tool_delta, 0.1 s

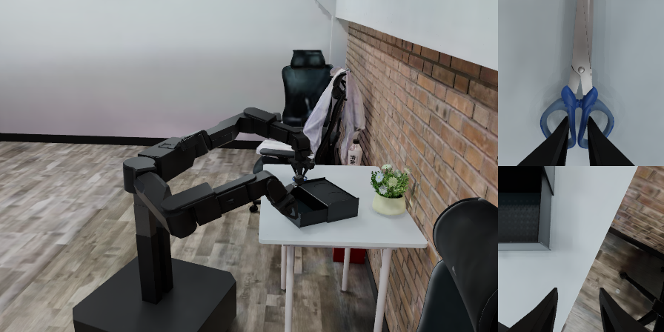R 152 687 1393, 53 82 22, 39 -1 -92, 42. L 242 767 1945, 0 100 -1, -91 0 -41, 19. Base. Camera 790, 0 34 94, 100 0 0

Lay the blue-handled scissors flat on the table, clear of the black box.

R500500500500500500501 L500499505500500500488
